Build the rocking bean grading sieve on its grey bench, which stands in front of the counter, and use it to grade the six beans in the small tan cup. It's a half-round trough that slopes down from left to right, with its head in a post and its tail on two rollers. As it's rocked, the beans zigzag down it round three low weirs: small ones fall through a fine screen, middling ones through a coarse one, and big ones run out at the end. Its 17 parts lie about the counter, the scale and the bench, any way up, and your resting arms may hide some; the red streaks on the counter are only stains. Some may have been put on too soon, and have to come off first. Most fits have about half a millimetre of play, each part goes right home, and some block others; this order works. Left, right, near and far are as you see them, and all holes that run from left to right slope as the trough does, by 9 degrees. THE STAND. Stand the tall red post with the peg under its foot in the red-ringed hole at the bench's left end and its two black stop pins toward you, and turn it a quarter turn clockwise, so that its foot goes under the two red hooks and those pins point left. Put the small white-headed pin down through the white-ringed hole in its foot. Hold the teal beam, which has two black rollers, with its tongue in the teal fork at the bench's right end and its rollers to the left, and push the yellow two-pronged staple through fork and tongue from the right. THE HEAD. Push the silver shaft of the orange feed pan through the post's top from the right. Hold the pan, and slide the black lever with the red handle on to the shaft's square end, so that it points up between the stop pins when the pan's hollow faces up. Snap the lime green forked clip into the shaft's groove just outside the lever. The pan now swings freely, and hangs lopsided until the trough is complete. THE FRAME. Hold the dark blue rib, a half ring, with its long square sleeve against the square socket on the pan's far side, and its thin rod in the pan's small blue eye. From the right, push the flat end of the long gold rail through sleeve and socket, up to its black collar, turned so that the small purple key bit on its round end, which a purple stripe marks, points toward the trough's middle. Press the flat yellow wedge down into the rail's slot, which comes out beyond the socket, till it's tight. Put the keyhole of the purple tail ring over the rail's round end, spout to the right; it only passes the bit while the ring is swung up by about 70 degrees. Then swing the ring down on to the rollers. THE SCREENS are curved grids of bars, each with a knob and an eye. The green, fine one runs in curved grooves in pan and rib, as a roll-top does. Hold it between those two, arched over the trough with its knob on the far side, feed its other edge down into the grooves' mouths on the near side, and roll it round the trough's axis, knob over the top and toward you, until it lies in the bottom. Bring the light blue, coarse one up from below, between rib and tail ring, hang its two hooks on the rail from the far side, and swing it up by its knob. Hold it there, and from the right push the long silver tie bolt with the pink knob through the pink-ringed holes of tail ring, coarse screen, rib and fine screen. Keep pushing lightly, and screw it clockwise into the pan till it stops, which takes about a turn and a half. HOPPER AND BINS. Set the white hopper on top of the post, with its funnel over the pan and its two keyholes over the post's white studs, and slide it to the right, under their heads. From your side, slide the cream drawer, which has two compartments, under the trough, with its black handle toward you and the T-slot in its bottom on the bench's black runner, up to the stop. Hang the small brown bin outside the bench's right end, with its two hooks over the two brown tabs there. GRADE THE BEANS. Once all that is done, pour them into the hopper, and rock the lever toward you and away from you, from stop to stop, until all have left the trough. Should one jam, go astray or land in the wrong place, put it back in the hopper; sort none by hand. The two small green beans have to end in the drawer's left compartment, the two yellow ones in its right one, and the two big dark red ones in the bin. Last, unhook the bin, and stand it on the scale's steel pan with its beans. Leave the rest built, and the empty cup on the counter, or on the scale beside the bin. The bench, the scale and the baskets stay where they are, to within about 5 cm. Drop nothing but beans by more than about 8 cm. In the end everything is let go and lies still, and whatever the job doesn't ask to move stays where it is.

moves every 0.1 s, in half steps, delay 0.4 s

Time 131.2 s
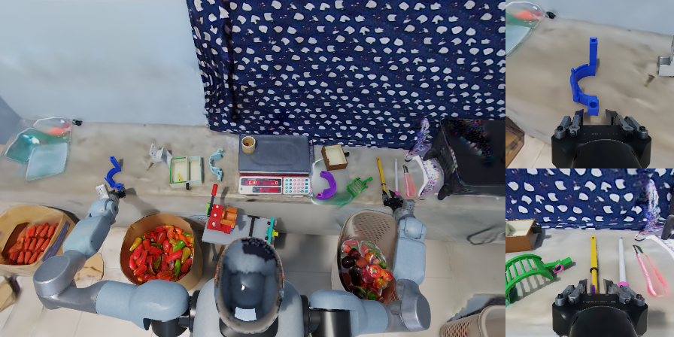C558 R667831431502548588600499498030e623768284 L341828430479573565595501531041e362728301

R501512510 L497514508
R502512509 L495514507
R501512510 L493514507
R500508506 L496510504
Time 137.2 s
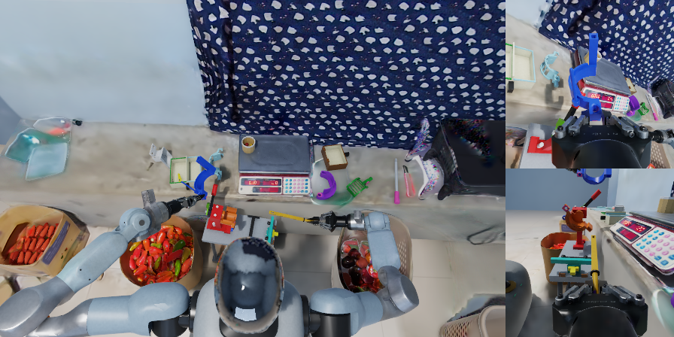C558 R562834392406531514513495599011e620770295 L455774393559559555577439482022e360709278

L572516481484496485490
L571520480485496486490
L568522480482494486490
Re514480506 L569522478482494486490
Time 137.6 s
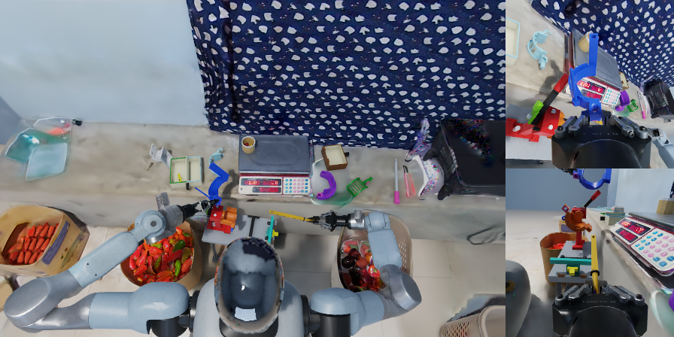C558 R562834393406531515514494599011e621768296 L469778388563559550572431492022e360715286

Re514478506 L569520481482494486490
R500502497 L569522481482496486490
R500500500 L568522482482496486490e522572539
L565526482481492485490e526578535
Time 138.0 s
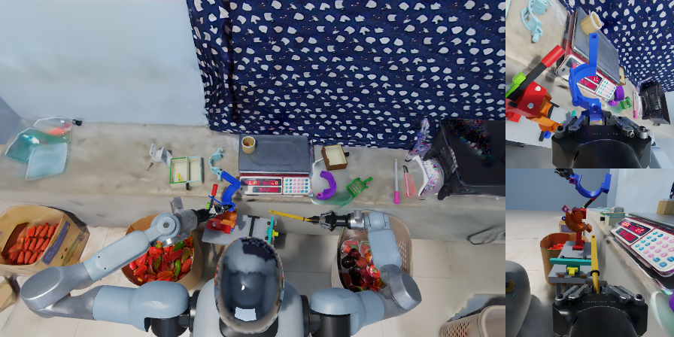C558 R562833393406530515514494599011e621767296 L484784383567559544564423507022e361726297

L565526485481490485490
L559526485482492486490
Re508484506 L555530486481490485490
Re509482508 L552540489478486485490
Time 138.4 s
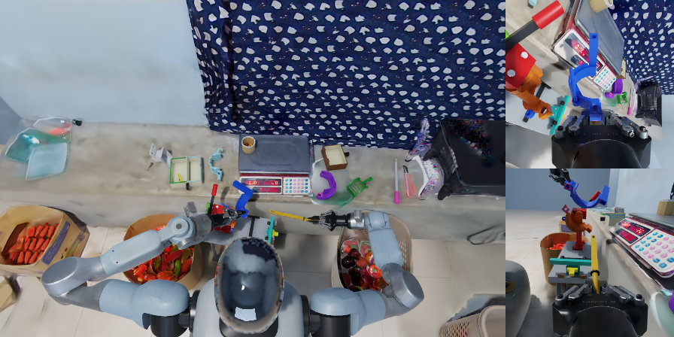C558 R562833393406531515513494599011e622765297 L497789379570559539557420519022e365737305

L539530492482488489490e529560506
L526536493482486489490e527560492
L520544498481480488490
L513536499486486494490
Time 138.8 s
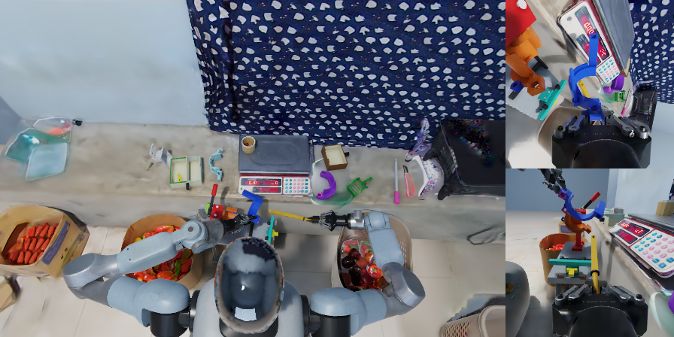C558 R562833393406530515514494599011e623764297 L509795375573557536546419535022e370749310

L504528502489488494490
L498528504489484494490e516538473
L499532501488484495490e519542467
Re507488505 L503520503492488494490
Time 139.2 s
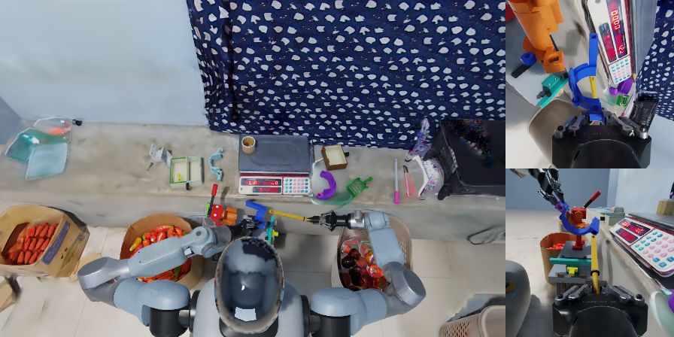C558 R562833393406531515513494599011e623764298 L514804373574557536536422551022e375760310

Re507486505 L493510507496494496490
L485502508
L480500510e499508472
L484500509501496499490e502514469
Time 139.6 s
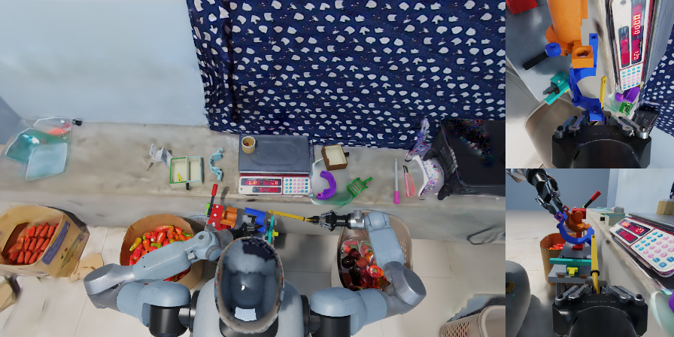C558 R562833393406530515514494599011e624763298 L515810372572558538528426561022e378766305

L487500506
L485498508
L488496508
L494494508e506512486
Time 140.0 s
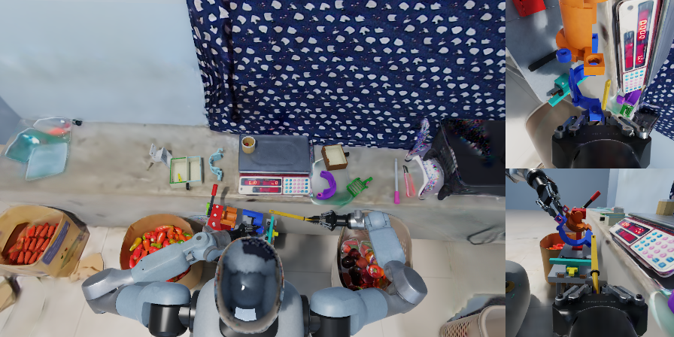C558 R562833393406531515514494599011e624762298 L512812371572558538526427562022e377767302

L500492508e508516488
L501492507
L500492508
L500492508
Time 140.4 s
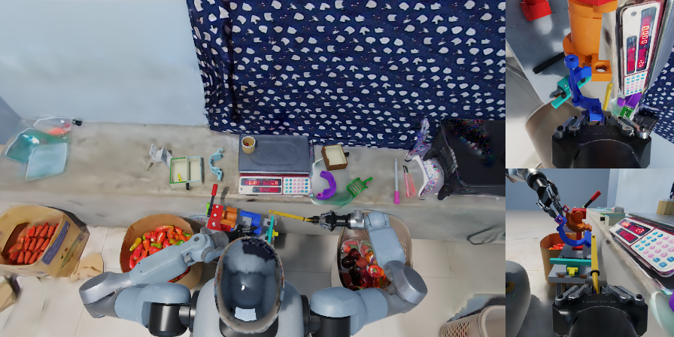C558 R562833393406531515514494599011e624762299 L510813371572558538526427563022e376767299

L500494506
L501496504
L500496503
hold
